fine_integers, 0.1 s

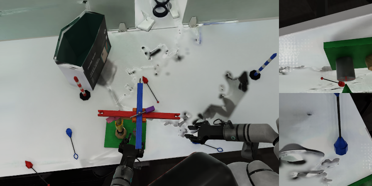R 185 -221 90, 55 52 -65, -48 83 26, 34. L 277 -36 103, 57 -65 -50, 75 66 0, 34. Camera 124 49 1017, 30 -20 -93, -57 -82 0
18537,-22110,8980,-4753,23045,5721,3367,27704,-3593,10338,8822,19398,-5055,3392

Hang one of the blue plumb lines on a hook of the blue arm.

17975,-22350,8764,-5365,23055,5049,3454,27717,-3575,10332,8828,19395,-5043,3444
